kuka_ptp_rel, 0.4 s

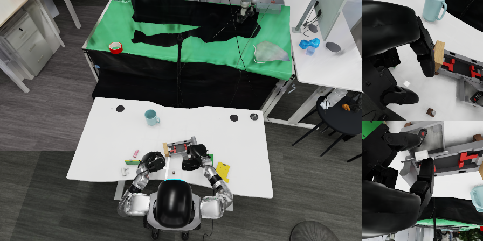R joints -23 -32 37 9 -36 10 1, 324 -62 79, 2 37 -93, 85 48 22, 25, tips -9 69 130, -8 104 129, -48 45 63. L joints -1 28 -21 -24 22 42 -13, 257 89 107, -6 -62 -78, -100 7 3, 35, tips 5 -67 132, 5 -106 131, -40 -46 63. Camera -133 -16 1255, 51 1 -86, 5 -100 2

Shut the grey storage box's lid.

R: PTP_REL {A1 4.12, A2 0.53, A3 0.80, A4 10.11, A5 -1.97, A6 -14.06, A7 -18.96}
R: GRIP(34.9)
L: GRIP(40.0)
